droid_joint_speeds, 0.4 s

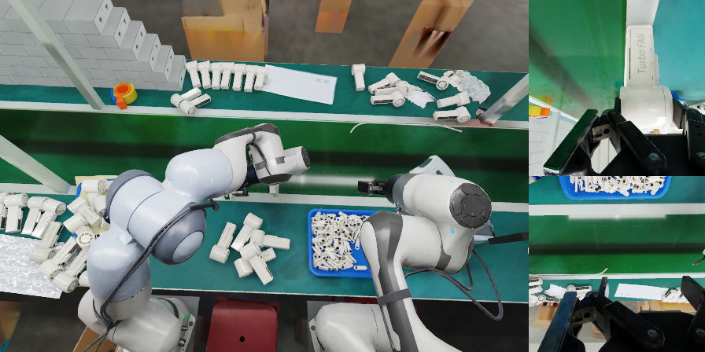R joints -1 -63 -8 -159 -4 127 -7, 355 -340 405, 50 2 -86, -2 100 1, 88. L joints -22 26 -19 -110 44 94 -152, 470 113 136, 2 76 -65, -100 1 -2, 59. Camera 11 -21 1114, 45 0 -89, 3 -100 2

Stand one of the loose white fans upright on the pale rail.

[0.00, 0.00, 0.00, 0.00, 0.00, 0.00, 0.00, 0.00, -0.04, -0.01, 0.05, -0.01, -0.01, 0.02, -0.01, 0.15]
